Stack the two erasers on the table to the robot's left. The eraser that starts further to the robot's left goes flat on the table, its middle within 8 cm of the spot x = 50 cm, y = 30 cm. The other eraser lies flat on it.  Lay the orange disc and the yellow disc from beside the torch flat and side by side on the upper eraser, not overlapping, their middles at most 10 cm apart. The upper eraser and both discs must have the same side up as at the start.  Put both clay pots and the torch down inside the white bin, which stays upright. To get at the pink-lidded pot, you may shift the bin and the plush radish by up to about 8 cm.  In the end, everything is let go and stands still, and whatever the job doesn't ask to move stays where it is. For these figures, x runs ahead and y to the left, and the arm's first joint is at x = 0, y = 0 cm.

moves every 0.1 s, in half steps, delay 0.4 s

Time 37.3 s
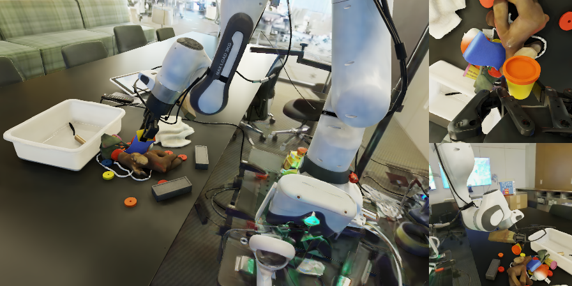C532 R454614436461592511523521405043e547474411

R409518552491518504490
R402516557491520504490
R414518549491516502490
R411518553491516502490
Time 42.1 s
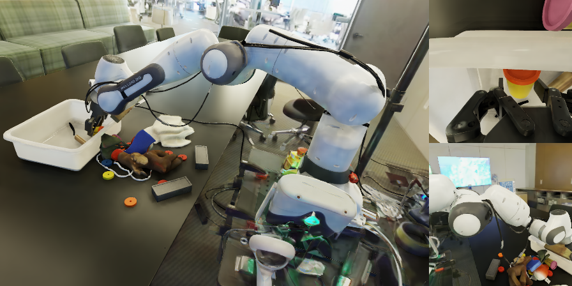C532 R395646482466593514481508402060e519546429

hold
hold
hold
hold
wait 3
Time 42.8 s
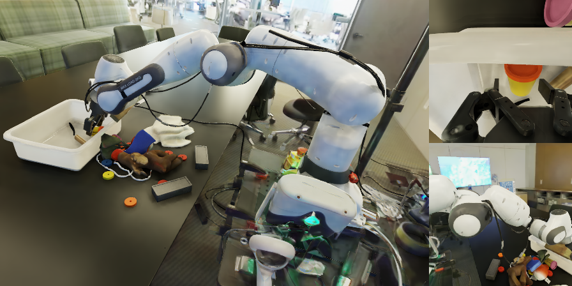C532 R395646482466593514481508402063e519546429

hold
hold
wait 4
R504456499
R507414497
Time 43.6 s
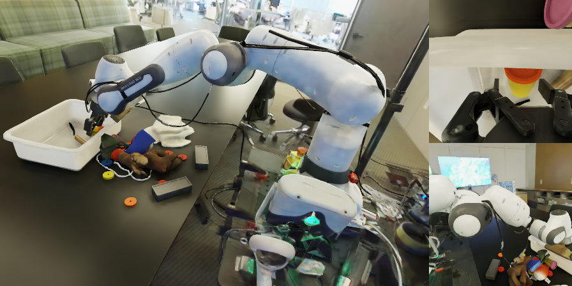C532 R395646482466593514480507402063e519545429

R522372490500500498519
R538346483499500496519
R565368467497498493516
R590400454494498489507
R606434444492498486500
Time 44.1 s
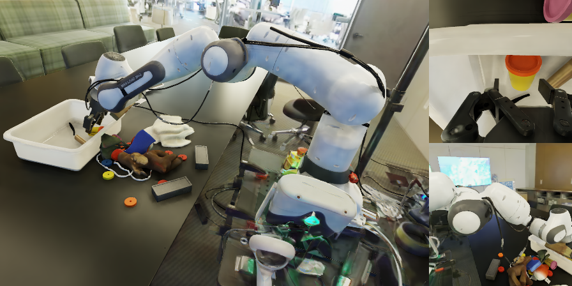C532 R394639483464592515480508402066e519538430

R590462452494498489500
R591478450494498491500
R593486446494498491500
R598490441492498490500
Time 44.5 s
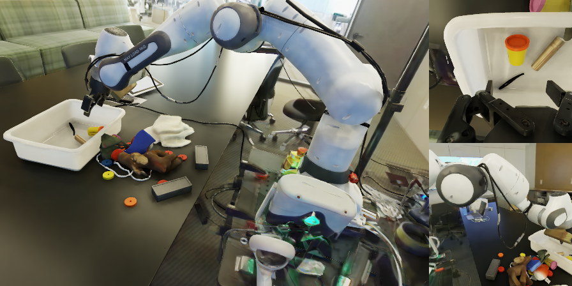C532 R402621479466593513481507402082e524517431

R580488452493498493500
R580490454493498495500
R582496452493500495500
R589504449493498493500
